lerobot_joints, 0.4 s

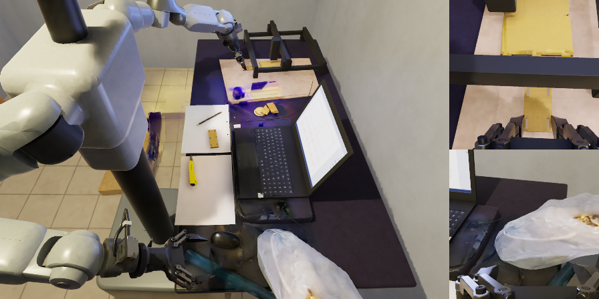R joints 44 -62 -106 138 41 -19 -17, 301 -331 202, 80 22 -56, 27 -96 1, 89. L joints 40 -21 -1 -39 -46 33 36, 416 764 22, 44 6 -89, 15 -99 1, 35. Camera 345 -538 901, -2 62 -78, 100 3 0
{"right_j1.pos": 43.6, "right_j2.pos": -61.8, "right_j3.pos": -105.8, "right_j4.pos": 138.5, "right_j5.pos": 41.2, "right_j6.pos": -19.0, "right_j7.pos": -17.3, "right_grip.pos": 100, "left_j1.pos": 39.9, "left_j2.pos": -21.4, "left_j3.pos": -0.6, "left_j4.pos": -38.8, "left_j5.pos": -45.8, "left_j6.pos": 33.3, "left_j7.pos": 36.5, "left_grip.pos": 39}

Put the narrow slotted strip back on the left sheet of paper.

{"right_j1.pos": 43.6, "right_j2.pos": -61.8, "right_j3.pos": -105.8, "right_j4.pos": 138.5, "right_j5.pos": 41.2, "right_j6.pos": -19.0, "right_j7.pos": -17.3, "right_grip.pos": 100, "left_j1.pos": 39.5, "left_j2.pos": -21.6, "left_j3.pos": -0.4, "left_j4.pos": -38.7, "left_j5.pos": -45.5, "left_j6.pos": 33.4, "left_j7.pos": 36.5, "left_grip.pos": 28}
